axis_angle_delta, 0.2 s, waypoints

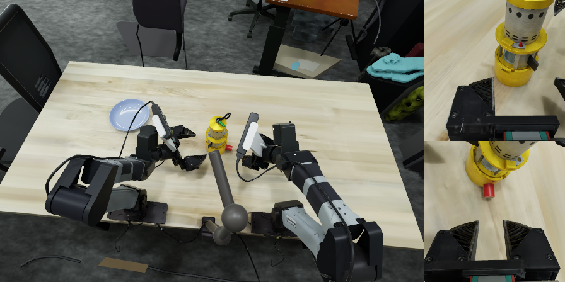R 237 -112 95, 45 52 -73, 89 -25 37, 37. L 248 64 85, 49 -81 -34, -86 -52 0, 92. Camera -170 -8 846, 50 3 -87, 9 -100 2

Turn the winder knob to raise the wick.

right position: -0.2 0.3 0.4; rotation: 0.75 -0.41 0.52 1.1; gripper: 3.8
left position: -0.3 0.7 0.2; rotation: 0.87 0.48 0.09 0.2; gripper: 9.3
